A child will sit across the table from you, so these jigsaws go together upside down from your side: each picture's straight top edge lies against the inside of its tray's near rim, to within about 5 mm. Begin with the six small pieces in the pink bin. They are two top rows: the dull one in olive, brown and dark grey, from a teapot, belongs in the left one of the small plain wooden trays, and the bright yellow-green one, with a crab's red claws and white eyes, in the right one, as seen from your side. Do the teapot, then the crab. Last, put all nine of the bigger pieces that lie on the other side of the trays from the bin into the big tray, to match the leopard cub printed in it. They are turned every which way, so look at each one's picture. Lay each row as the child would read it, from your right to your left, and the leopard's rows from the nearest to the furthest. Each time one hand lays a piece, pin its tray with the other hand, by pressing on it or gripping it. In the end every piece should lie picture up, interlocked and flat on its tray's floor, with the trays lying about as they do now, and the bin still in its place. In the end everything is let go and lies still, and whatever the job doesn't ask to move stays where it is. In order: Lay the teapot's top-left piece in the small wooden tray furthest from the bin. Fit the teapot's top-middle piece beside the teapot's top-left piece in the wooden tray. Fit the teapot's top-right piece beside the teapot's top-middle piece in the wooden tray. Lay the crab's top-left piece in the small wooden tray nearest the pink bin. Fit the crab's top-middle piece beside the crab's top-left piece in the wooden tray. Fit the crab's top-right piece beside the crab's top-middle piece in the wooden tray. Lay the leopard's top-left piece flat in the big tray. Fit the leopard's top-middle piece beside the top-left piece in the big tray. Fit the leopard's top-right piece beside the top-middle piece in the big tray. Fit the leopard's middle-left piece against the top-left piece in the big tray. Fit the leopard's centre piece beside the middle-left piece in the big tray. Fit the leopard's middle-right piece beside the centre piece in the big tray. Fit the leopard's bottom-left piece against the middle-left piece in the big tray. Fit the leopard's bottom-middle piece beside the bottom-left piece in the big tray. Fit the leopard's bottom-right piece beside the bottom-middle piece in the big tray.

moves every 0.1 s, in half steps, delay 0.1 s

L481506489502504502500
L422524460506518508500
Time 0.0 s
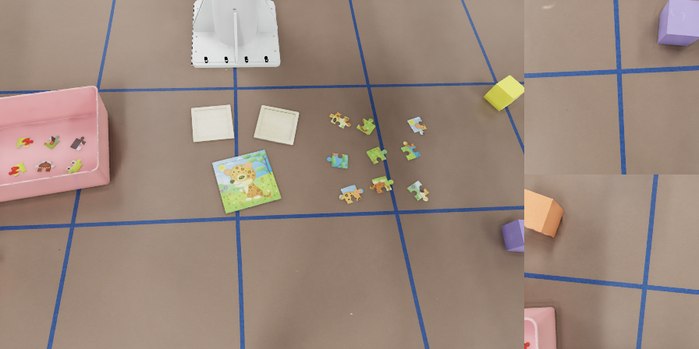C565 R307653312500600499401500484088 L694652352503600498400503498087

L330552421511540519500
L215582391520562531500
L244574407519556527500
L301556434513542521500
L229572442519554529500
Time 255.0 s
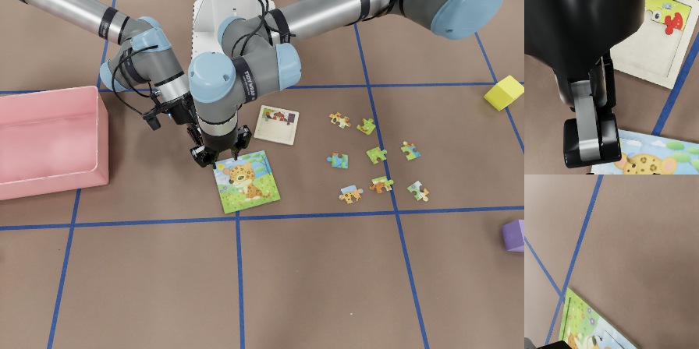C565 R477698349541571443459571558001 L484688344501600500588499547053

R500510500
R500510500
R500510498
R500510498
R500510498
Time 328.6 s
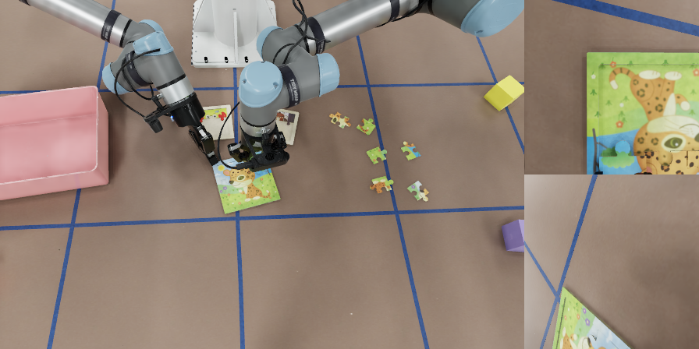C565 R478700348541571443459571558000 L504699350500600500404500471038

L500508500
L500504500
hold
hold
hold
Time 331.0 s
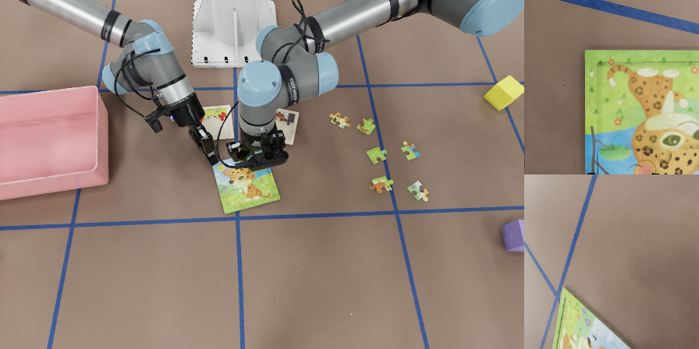C565 R478700348541571443459571558000 L503697351500600500404500471051

L504430498
L504460498
L504480498
L504490496
L504496496
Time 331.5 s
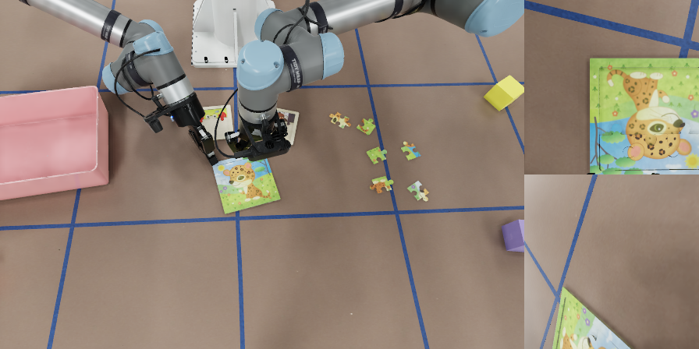C565 R478700348541571443459571558000 L503687351500600500404500471051

L504498496
hold
hold
hold
hold
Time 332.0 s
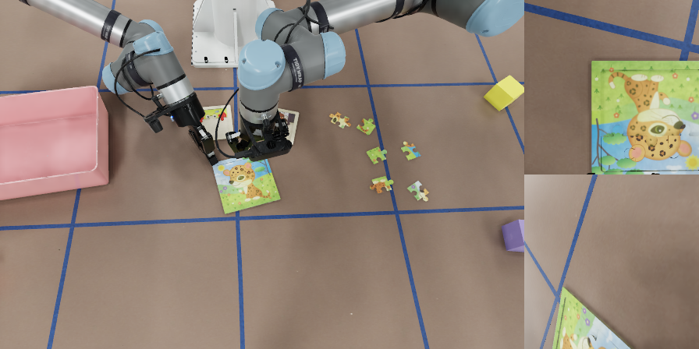C565 R478700348541571443459571558000 L504687350500600500404500471051

hold
L527506489500498500500
L604520459500492498500
L716532421500484498500
L702528426500486498500
L797528409500478498500
L736518434500482498500
L820512430500476498500
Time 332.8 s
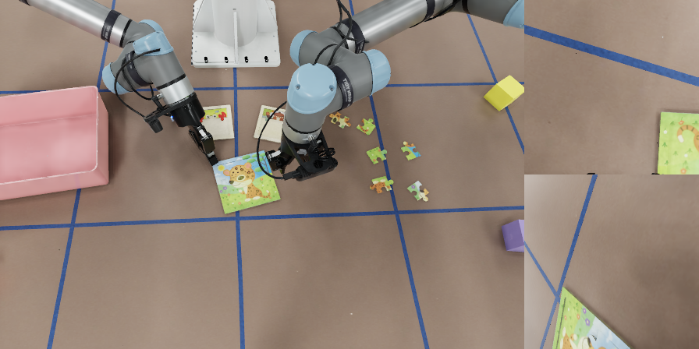C565 R478700348541571443459571558000 L530691340501600500407501464051

L751504451500482500500
L823494458500476500500
L748492473498482502500
L793482487498478502500
L719484495498482502500
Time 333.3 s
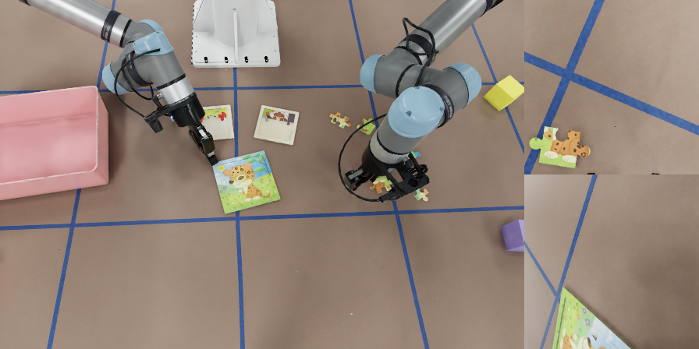C565 R478700348541571443459571558000 L573692332502600501411502454051

L732476508500480502500
L694478514500484502500
L642482513500488502500
L592486511500492502500
L548492506
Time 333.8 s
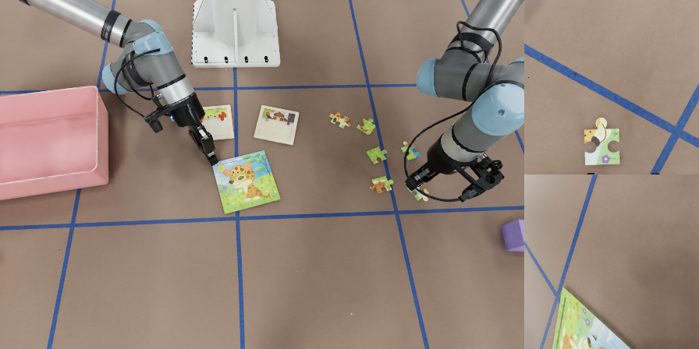C565 R478700348541571443459571558000 L605689333501600500416501446051

L522496503
L508498500
hold
hold
hold
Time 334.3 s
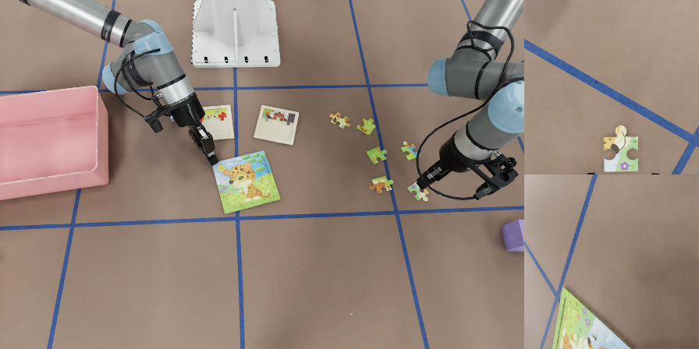C565 R478700348541571443459571558000 L609688334500600500417500445051

L496522502
L490564507
L487588511
L487580511
L490558509
L494534508
L496518504
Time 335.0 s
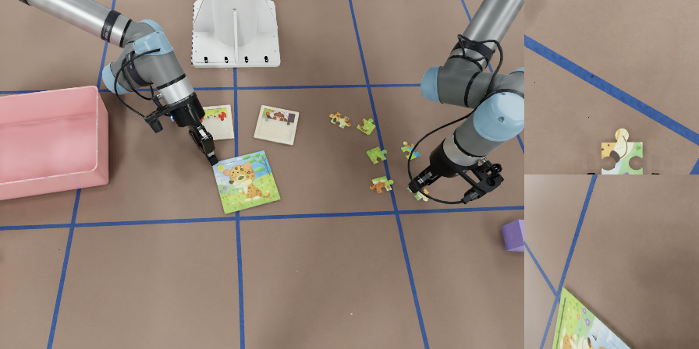C565 R478700348541571443459571558000 L608697334500600500417500445051

L496510504
L496506502
L496504502
hold
hold
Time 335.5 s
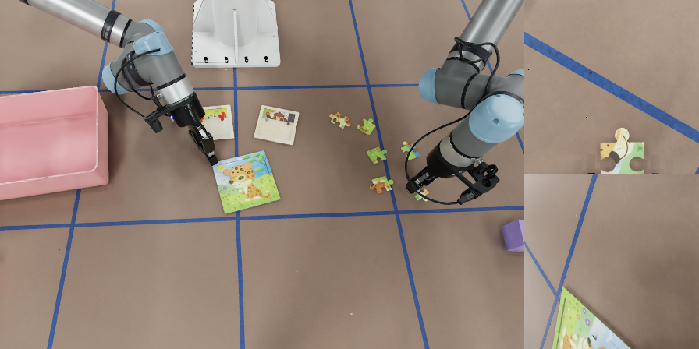C565 R478700348541571443459571558000 L608699335500600500417500445051

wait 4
L504504496
L509516488
L511520485
L509518484
L507512488
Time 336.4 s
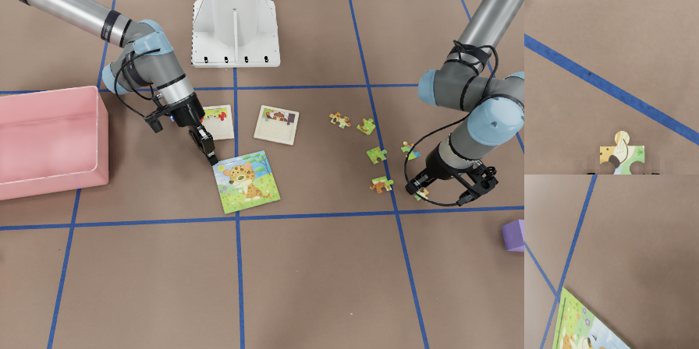C565 R478700348541571443459571558000 L608701334500600500417500445051

L504506492
L504502494
L502500496
hold
hold
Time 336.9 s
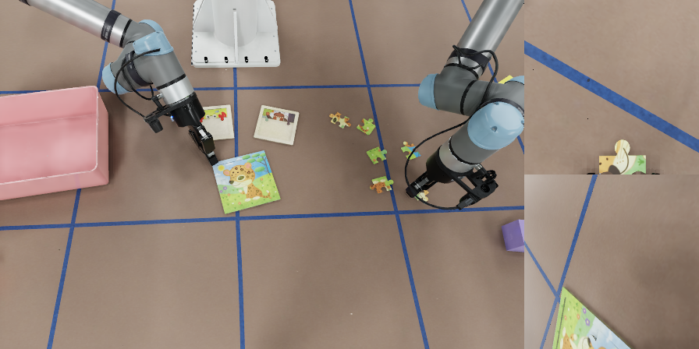C565 R478700348541571443459571558000 L609702333500600500417500445051

hold
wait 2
L500500502500500500460
L500502502500500500460
L500502502500500500460
hold
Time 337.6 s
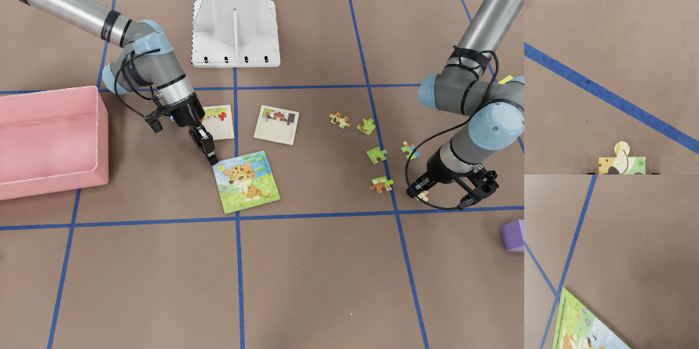C565 R478700348541571443459571558000 L609702333500600500417500445045

L500500502500500500462
L500500502500500500462
L500500502500500500462
L498502500
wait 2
L484490497500494500490
L446460493500478500490
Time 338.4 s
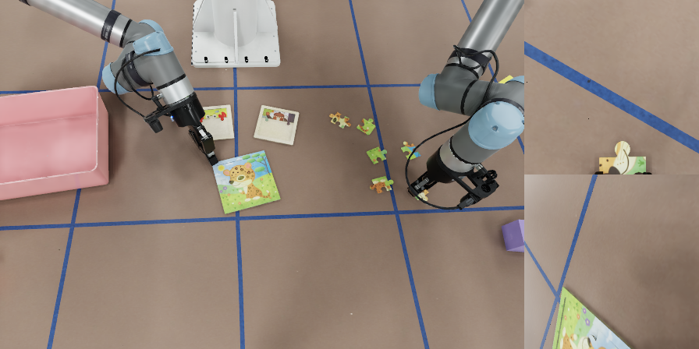C565 R478700348541571443459571558000 L609702333500600500417500445038

L398418489500458500490
L352374490500438500490
L330344497500424500490
L332338505500422500490
L363362511500434500490
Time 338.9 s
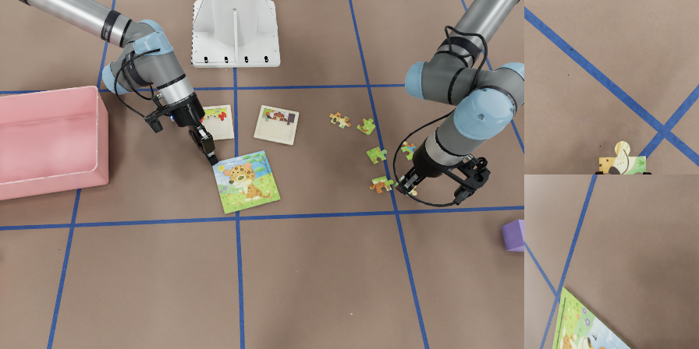C565 R478700348541571443459571558000 L593689332500600500431500427038

L407402511500454500490
L446440507500472500490
L472468505500486500490
L486484501500494500490
L492492500
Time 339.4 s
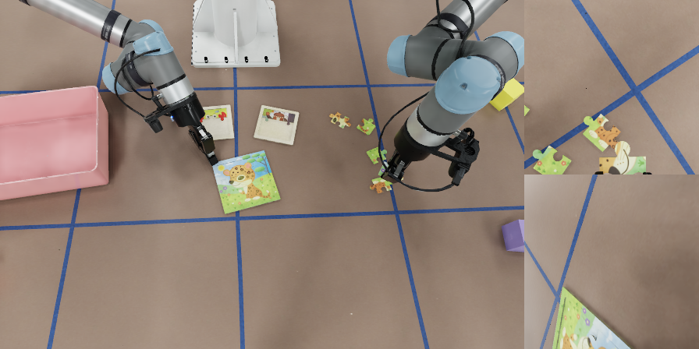C565 R478700348541571443459571558000 L580675333500600500450500413038

L496494500
L498496500
hold
hold
hold
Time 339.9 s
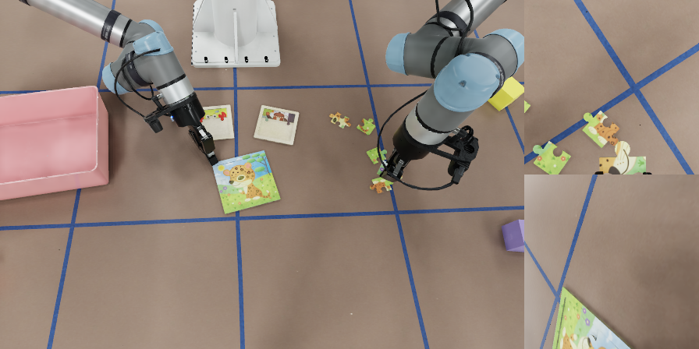C565 R478700348541571443459571558000 L579674333500600500451500413038

hold
L494504496500498500490
L474514491500492500490
L443530481500484500490
L403548473500472498490
L362564467500462498490
L322576463500452498490
L285582467500444498490
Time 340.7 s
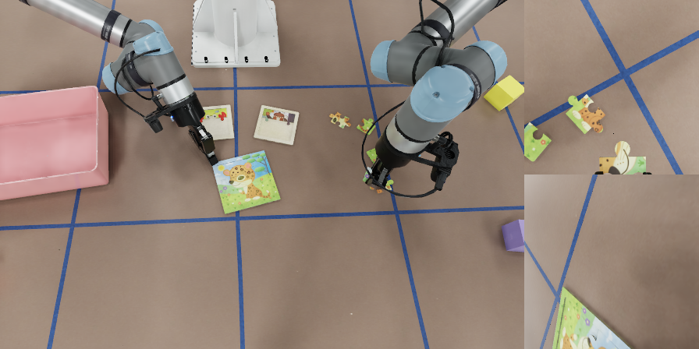C565 R478700348541571443459571558000 L569679330501600500460500408038

L257584476500438498490
L305564484500450498490
L290562495498448500490
L277556507498446500490
L257554518498442500490
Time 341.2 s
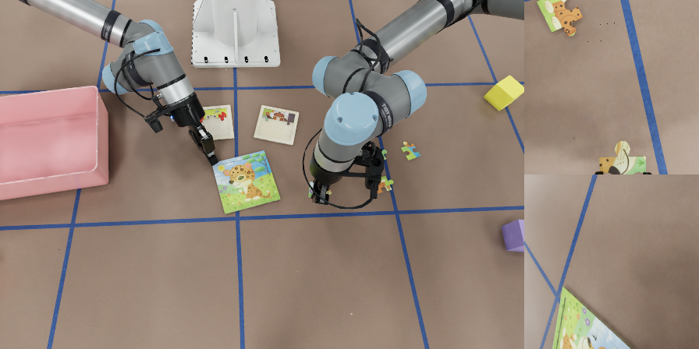C565 R478700348541571443459571558000 L537690326501600500487500401038

L305540518500454500490
L302534528500454502490
L310528534500456502490
L316524539500456502490
L334518538500460502490
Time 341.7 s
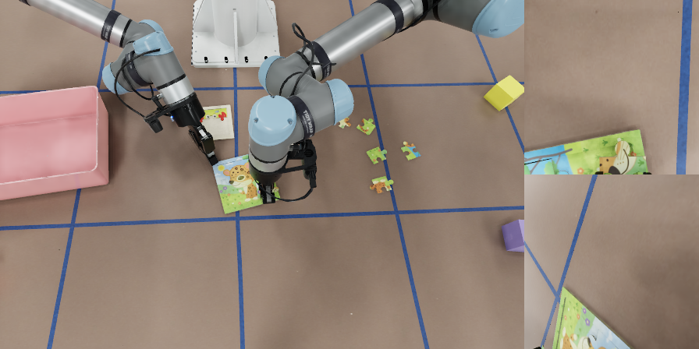C565 R478700348541571443459571558000 L506696329501600500513500401038

L370512533500470500490
L413508524500480500490
L449504515500488500490
L474504509500494500490
L488502505
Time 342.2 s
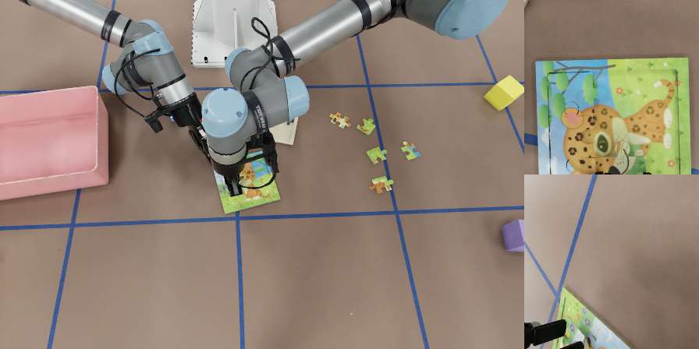C565 R478700348541571443459571558000 L488698333500600500527500404038

L494502504
L496502502
hold
hold
hold
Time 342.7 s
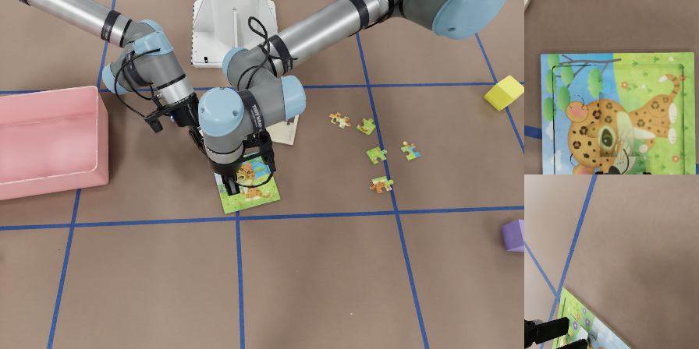C565 R478700348541571443459571558000 L487698334500600500528500404038

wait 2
L500506500
L500514500
L500520500
L500518500
L500512500
L500506500
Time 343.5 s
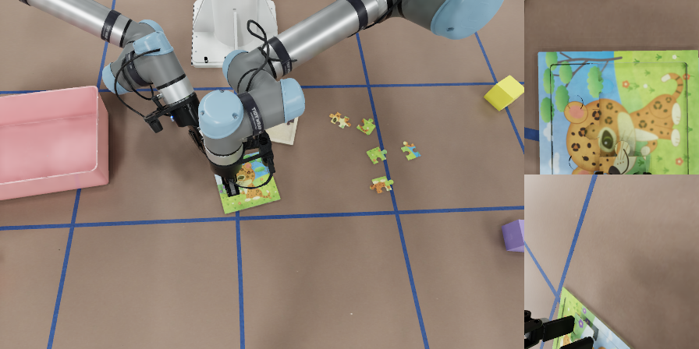C565 R478700348541571443459571558000 L487700334500600500528500404038

hold
hold
hold
L500500500500500500514
L500500500500500500513
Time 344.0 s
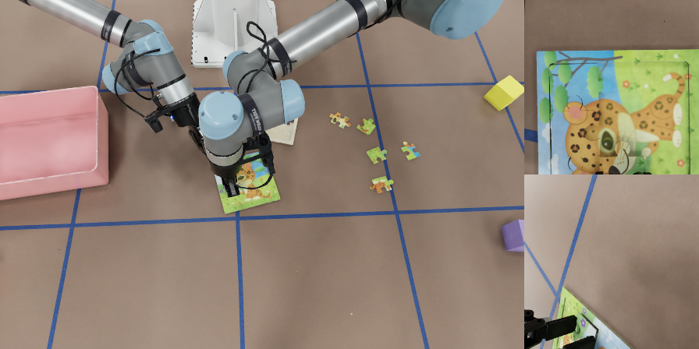C565 R478700348541571443459571558000 L487701334500600500528500404038

L500500500500500500513
L500500500500500500513
L500500500500500500512
hold
hold
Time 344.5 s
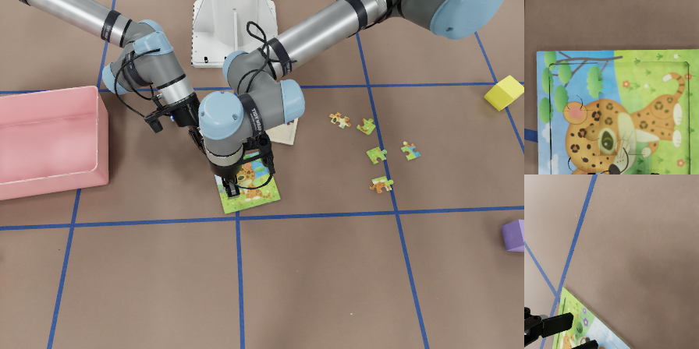C565 R478700348541571443459571558000 L487701334500600500528500404051

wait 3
L498472498
L498418500
L500390500
L504402498
L508430496
L508460498
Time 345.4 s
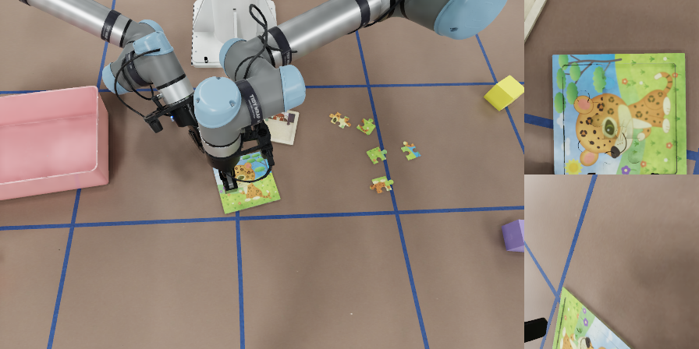C565 R478700348541571443459571558000 L486690334500600500528500404051

L506480496
L506492496
L506496496
L506498496
L504500498
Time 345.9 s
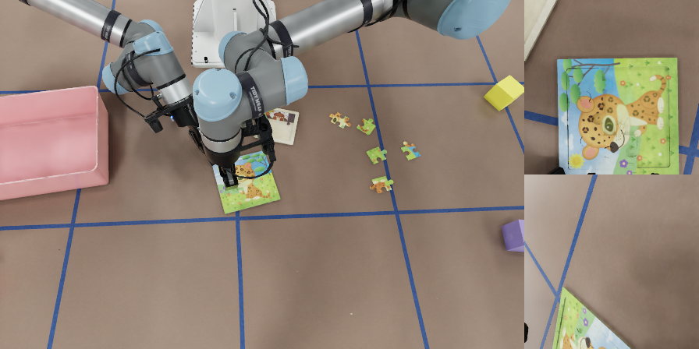C565 R478700348541571443459571558000 L486687334500600500528500404051

hold
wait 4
L508506504500502500500
L529516518500510500500
L564530537500520500500
L605544561500532500500
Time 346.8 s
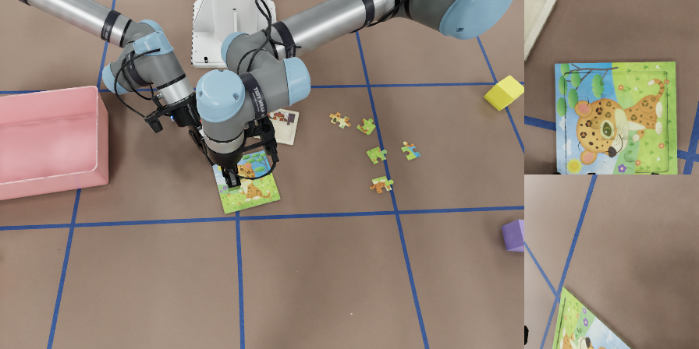C565 R478700348541571443459571558000 L489687334501600500527500404051

L646554590500544500500
L684554614500556500500
L713544637500564500500
L673530611500552500500
L684514624500556500500
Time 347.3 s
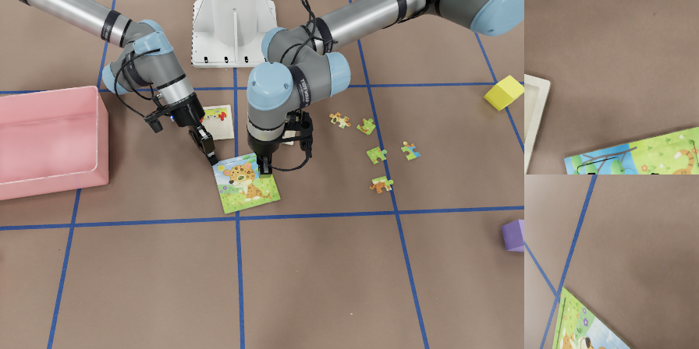C565 R478700348541571443459571558000 L511695347501600500504500400051

L691496634500558500500
L707478649500564500500
L662476620500552500500
L660460622500552500500
L650448618500550500500
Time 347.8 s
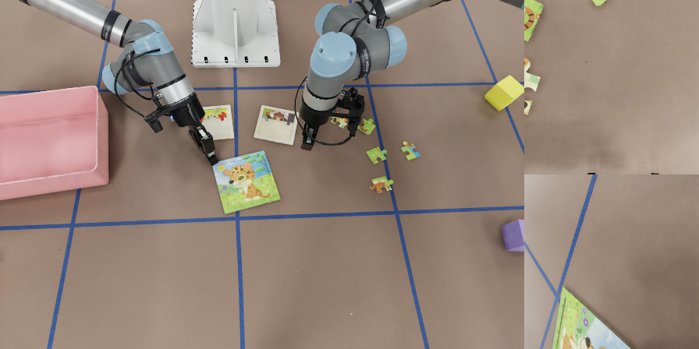C565 R478700348541571443459571558000 L540695366501600500475500403051

L642438615502550500500
L625436605502546500500
L594446581502536500500
L561462555500524500500
L534476532500514500500
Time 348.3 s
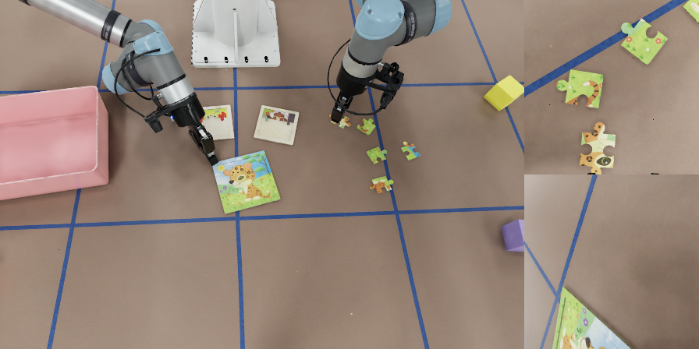C565 R478700348541571443459571558000 L560687382501600500453500412051

L515488517500508502500
L505494510
L502496506
L500498504
hold
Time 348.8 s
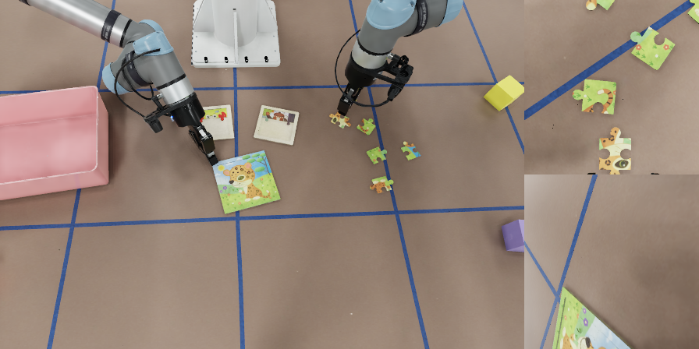C565 R478700348541571443459571558000 L563685384500600500449500414051

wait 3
L494530504
L485588511500504498500
L483618517500506498500
L485604515
L491576512
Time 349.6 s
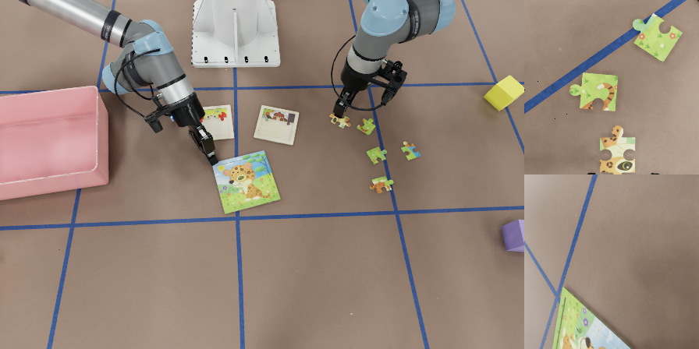C565 R478700348541571443459571558000 L562692386500600500447500415051

L496544506
L498522502
L500510500
L500506500
hold
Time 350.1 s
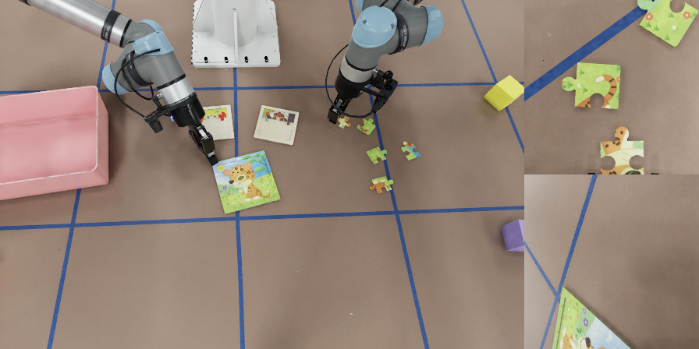C565 R478700348541571443459571558000 L561699387500600500446500416051

hold
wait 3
L504504496
L512514491
L517520489
L515518489
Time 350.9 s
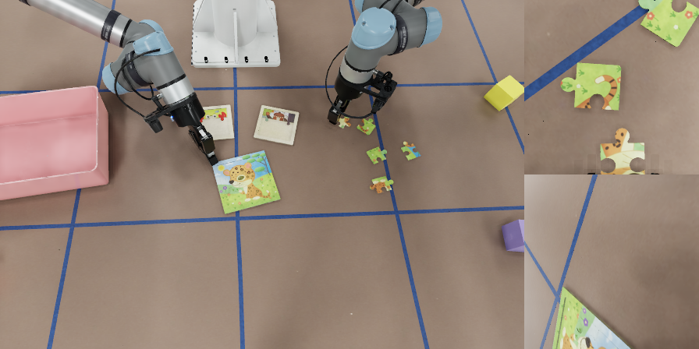C565 R478700348541571443459571558000 L561700387501600500446500416051

L512512493
L508508494
L506504496
L504502498
hold
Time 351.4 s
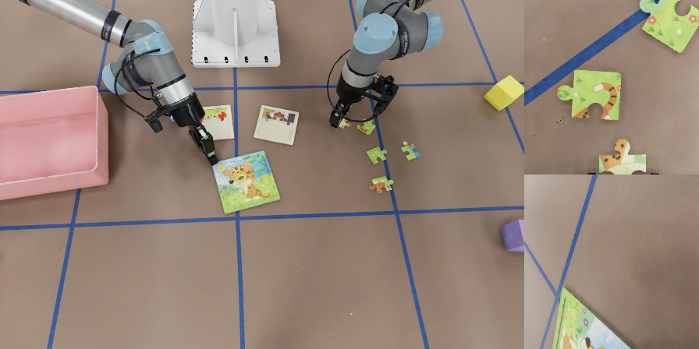C565 R478700348541571443459571558000 L562702386501600500446500416051

hold
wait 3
L498500500500500500460
L496500502500500500460
L496500502500500500460
hold
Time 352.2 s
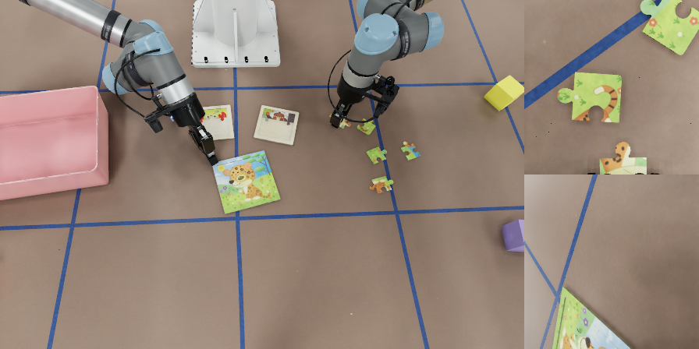C565 R478700348541571443459571558000 L563702386501600500446500416044

L498498502500500500462
L498496500500500500462
L496496500500500500462
L496496500
L496498500
L496498500
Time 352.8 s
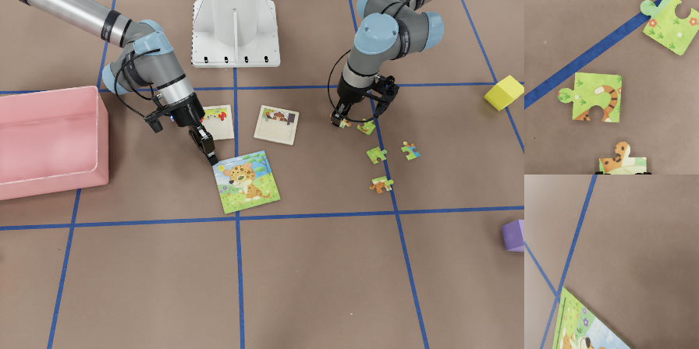C565 R478700348541571443459571558000 L563702386501600500446501416038

hold
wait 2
L488486493500504500490
L463454474500514500490
L432410450500528500490
L407368431500538500490
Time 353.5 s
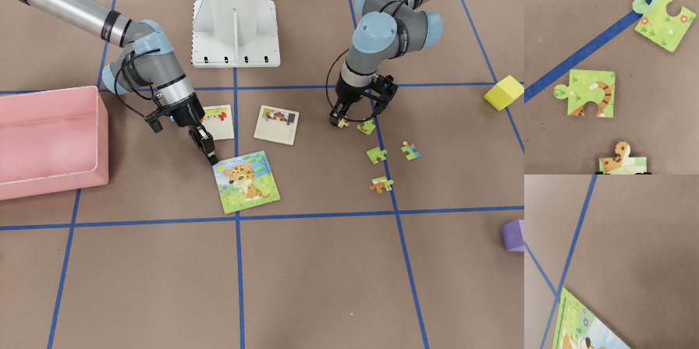C565 R478700348541571443459571558000 L561701385501600500445501416038

L402346425500544502490
L415360436500538502490
L442396455500528500490
L467436472500518500490
L483466485500510500490
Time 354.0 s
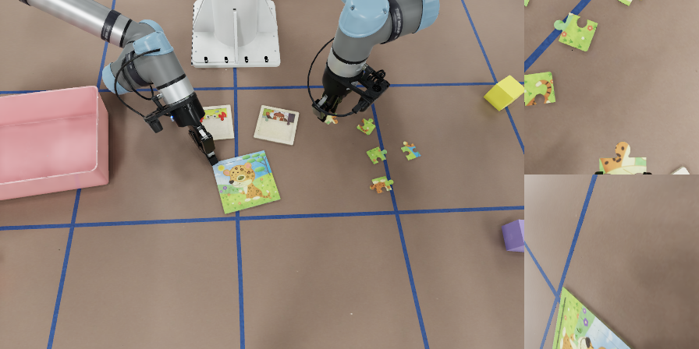C565 R478700348541571443459571558000 L548681375500600500430500429038

L492484494
L498492498
hold
hold
hold
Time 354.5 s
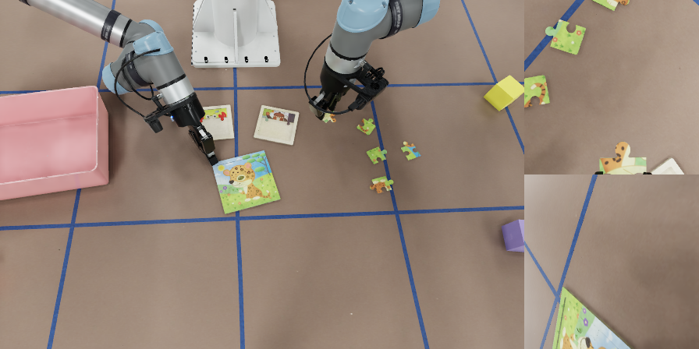C565 R478700348541571443459571558000 L546677374500600500427500431038

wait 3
L494508494
L475522479500506500490
L448542455500514500490
L415562430500524500490
L385576404500532500490
L358586385500538500490
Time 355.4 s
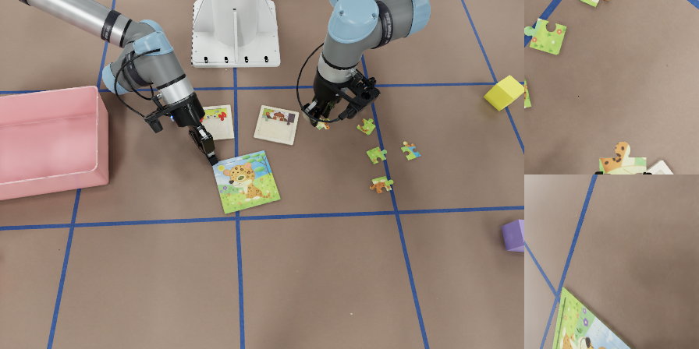C565 R478700348541571443459571558000 L541682370500600500424500435038

L336586371500544500490
L323580367500546500490
L318566369500548500490
L324552377500546500490
L339536390500542500490
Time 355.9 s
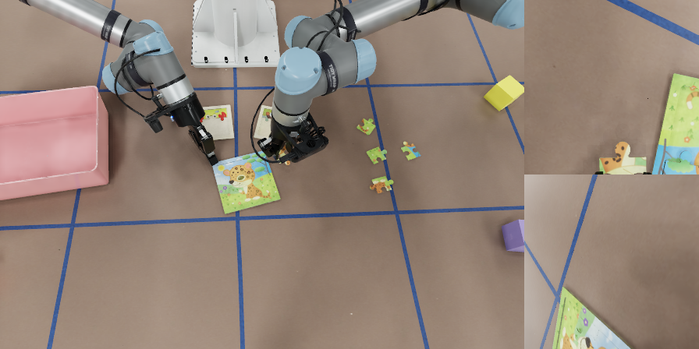C565 R478700348541571443459571558000 L518694351500600500412500453038

L364522409500536500490
L399512433500528500490
L434506457500518500490
L461502474500510500490
L479500487
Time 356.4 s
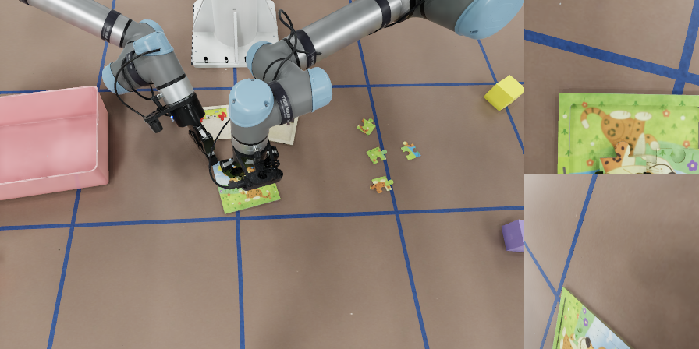C565 R478700348541571443459571558000 L499698339500600500405500469038

L488500493
L494498496
L496498498
hold
hold
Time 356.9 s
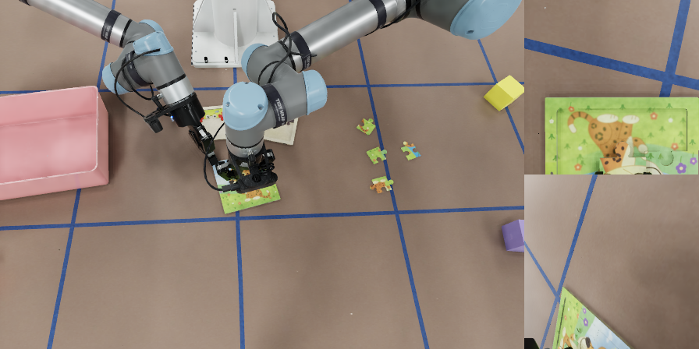C565 R478700348541571443459571558000 L497698337500600500404500471038

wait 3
L500506500
L500516500
L500520500
L500518502
L498514502
L498510504
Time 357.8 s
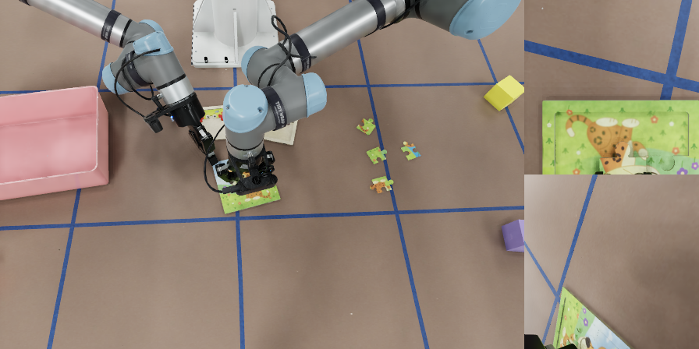C565 R478700348541571443459571558000 L497700337500600500404500471038

L498506504
L498504504
L498504504
L498502504
L498502504
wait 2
